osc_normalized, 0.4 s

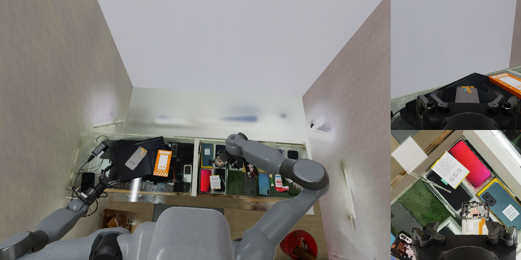R 448 -211 107, 0 0 -100, 65 76 0, 88. L 370 403 118, 84 -49 -22, -50 -86 -1, 88. Camera 74 -36 1360, 42 1 -91, 6 -100 1

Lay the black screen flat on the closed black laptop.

[0.000, 0.000, 0.000, 0.000, 0.000, 0.000, -0.99, -0.004, 0.000, 0.000, 0.000, 0.000, 0.000, -0.99]
